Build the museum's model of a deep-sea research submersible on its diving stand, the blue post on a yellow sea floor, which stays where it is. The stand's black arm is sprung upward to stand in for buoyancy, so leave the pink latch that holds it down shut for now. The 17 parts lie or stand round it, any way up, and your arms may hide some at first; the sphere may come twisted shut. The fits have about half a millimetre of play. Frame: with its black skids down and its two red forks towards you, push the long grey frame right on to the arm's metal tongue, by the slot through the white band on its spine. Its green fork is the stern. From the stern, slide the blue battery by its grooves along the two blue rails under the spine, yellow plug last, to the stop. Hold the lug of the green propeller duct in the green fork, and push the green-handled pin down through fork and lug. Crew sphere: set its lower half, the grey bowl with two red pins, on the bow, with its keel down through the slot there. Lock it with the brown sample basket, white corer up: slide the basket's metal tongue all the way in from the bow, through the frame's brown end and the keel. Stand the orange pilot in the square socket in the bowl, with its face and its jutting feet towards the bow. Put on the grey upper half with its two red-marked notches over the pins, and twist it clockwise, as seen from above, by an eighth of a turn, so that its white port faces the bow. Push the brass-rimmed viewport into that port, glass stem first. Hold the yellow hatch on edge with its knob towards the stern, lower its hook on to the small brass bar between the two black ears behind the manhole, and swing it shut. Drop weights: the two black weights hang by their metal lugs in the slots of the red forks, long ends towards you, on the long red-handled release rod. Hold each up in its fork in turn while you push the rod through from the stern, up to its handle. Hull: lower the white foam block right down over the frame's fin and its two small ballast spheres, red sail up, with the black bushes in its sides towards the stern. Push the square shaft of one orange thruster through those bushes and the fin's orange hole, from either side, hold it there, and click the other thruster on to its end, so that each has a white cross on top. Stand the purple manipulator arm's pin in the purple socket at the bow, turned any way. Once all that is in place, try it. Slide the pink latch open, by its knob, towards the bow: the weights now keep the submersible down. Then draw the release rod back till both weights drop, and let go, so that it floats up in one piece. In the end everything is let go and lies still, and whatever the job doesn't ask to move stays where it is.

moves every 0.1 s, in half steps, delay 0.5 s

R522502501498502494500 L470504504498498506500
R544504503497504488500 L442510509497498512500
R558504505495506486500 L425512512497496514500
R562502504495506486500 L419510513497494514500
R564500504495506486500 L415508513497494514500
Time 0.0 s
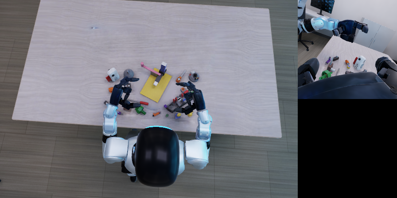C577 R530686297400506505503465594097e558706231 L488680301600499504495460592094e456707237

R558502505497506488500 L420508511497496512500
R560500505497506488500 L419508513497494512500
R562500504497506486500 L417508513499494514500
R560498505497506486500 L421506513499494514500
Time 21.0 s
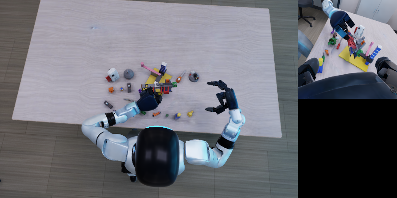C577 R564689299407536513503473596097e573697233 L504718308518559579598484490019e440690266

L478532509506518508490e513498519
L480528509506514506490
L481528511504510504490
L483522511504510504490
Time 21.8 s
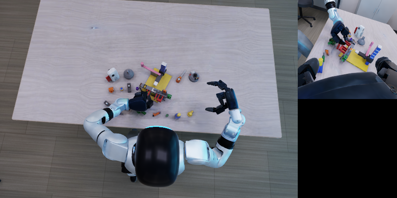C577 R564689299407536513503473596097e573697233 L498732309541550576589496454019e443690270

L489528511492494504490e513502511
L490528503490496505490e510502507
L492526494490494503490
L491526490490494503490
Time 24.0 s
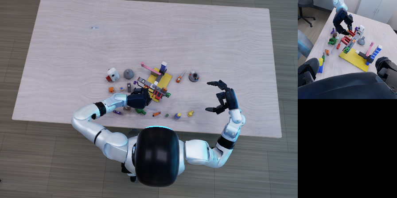C577 R564689299407536513503473596097e573697233 L496710310532548582586521453019e435670273

L505434516522494535490
L507458516520494535490
L507472518522494535490
L503484514515494521490
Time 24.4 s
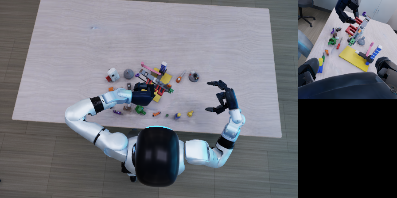C577 R564689299407536513503473596097e573697233 L500692311524542588578546457019e435658274

L495488514508492508490
L491492515502492498490
L495490512502494496490
L497490512502494496490
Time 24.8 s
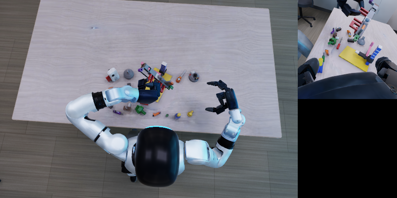C577 R564689299407536513503473596097e573697233 L502684312517534592564567463019e439652278

L497490512502494496490
L497490512502494496490
L497490512502496496490
L497490512502496496490
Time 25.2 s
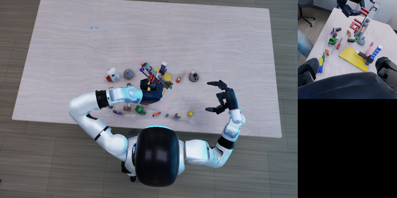C577 R564689299407536513503473596097e573697233 L502684312515533593561571465019e441651280

L497488512502496496490
L495488512504494496490
L495488514504494496490
L497488512504494496490
L497488512502494496490
L499488512502496496490
L499488512502496496490
L499488512502496496490
L497488512504494496490
L497488512504494496490
L499488512504496496490
L499488512502496496490
L499488512502496496490
L499488512502496496490
L499488512504496496490
L499488512504496496490
R507480490508494508487 L499488512504496496490
R515462479517488515487 L499488512502496496490
R509448475522484527480 L499488510502496496490
R499444478522484533485 L499488510502496496490
R479452487516488537480 L499488510504496496490
R468460494510490541486 L500490508
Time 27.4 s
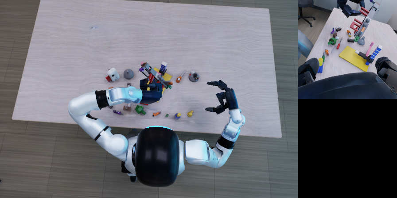C577 R565688299407535512502472596095e573697233 L502684312514533593561571466019e441651280

R454474503500494542481 L500490508
R446482507494496542487 L500490508
R443496513486500541481 L500490508
R445506517482502539486 L500490508
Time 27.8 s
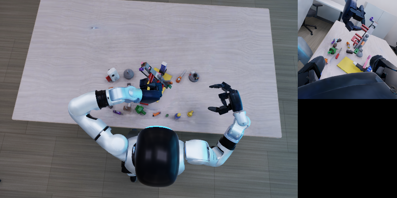C577 R565680295402517507500461592074e572699234 L502684313514533594561571466019e441651280

R445520521476506533481 L500490508
R445530525472508530486 L500490508
R440540530467510526481 L500490508
R436548534467510522486 L498492506
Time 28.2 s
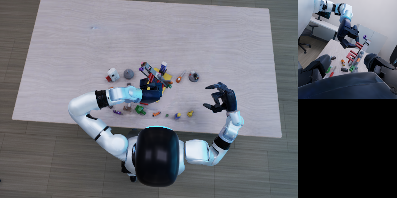C577 R557677296401493507509464593054e567702234 L502684313513532594562571467019e441651280

R453536523477506513491 L498496504
R453536525478506507500
R448540529476508507500
R448540529478508507500
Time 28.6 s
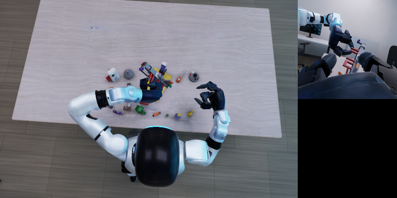C577 R549681301404476516521481596033e561705234 L502683313513532594562571467019e441651280

R451536527478508505500
R455532525480506505500
R455528523480506505500
R461524518484504503500
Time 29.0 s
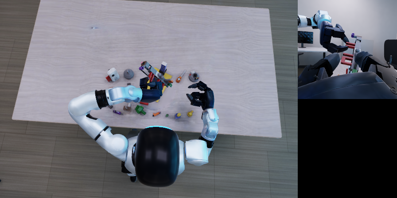C577 R542688306408472527529498596026e556707235 L502683314513531594563571468019e441651280

R471514510490500503500
R472508508
R472502508
R471500510
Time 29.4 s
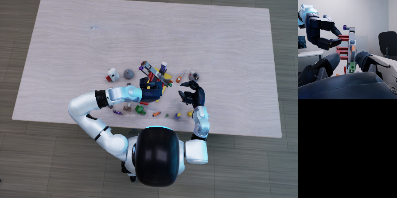C577 R535695310411474536535511593026e551709237 L502683314513531594563571468019e441651279

R471498510
R471498510
R472498508
R472496508
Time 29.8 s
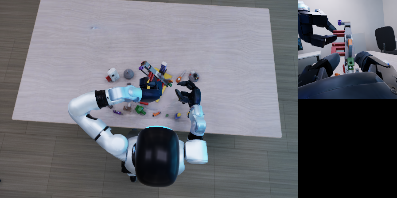C577 R533697312411476540537516592026e548709238 L502683314513531594563571468019e441651279

R478494505
R482492503
R484494501
R486492501
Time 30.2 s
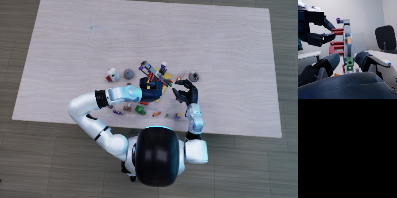C577 R530698313411476540537516592026e547709239 L502683314513531594563571468019e441651279

R486492499
R486492499
R486492499
R486492499
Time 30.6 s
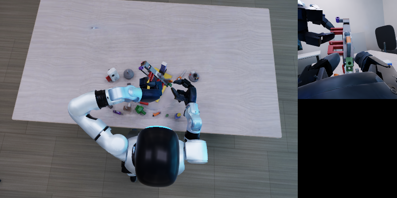C577 R529698314411476540537516592026e547710240 L502683314513531594563571468019e441651279

R486492499
R486492499
R486492499
R490494501
R494494500
R496496500
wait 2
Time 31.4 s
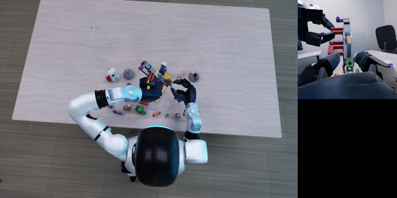C577 R528698314411476539536516592026e546710240 L502683314513531594563571468019e441651279

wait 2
R490492509
R485486517502498498500
R481486519
R485494515498498496500
R489498513
R486500509
